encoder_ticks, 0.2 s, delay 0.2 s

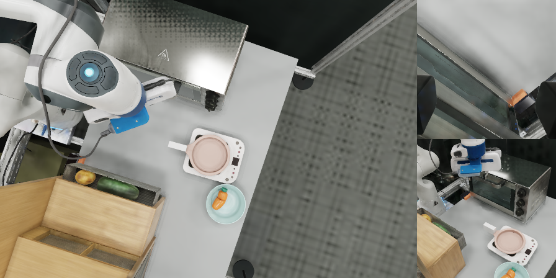R joints -4 -33 14 -145 8 112 102, 366 77 263, -1 -1 -100, -79 -61 1, 46. Camera 565 26 941, -1 4 -100, 95 31 0
2007,1670,2206,395,2135,3325,3211,46

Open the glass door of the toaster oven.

1976,1607,2312,360,2224,3313,3566,45
